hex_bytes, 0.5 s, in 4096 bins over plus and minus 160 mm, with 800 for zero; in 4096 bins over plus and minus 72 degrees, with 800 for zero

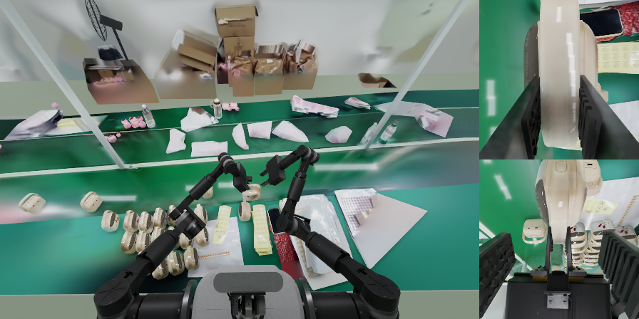R 113 939 636, -58 82 0, 1 1 -100, 59. L 29 1008 634, 42 91 -1, 2 -1 -100, 20. Camera 1266, -1 77 64, 100 2 0

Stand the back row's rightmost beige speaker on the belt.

8627EFAFD8007FE8014518078148067FA8017FDFFF
